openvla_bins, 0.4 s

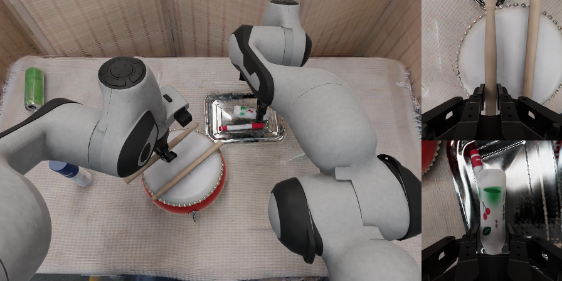R 153 -89 918, -5 71 70, 17 -68 71, 34. L -124 26 733, 1 39 92, 67 68 -30, 16. Camera 873, -1 -39 -92

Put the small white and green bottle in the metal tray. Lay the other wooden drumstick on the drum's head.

131 125 143 129 123 115 0 141 134 140 128 128 128 1
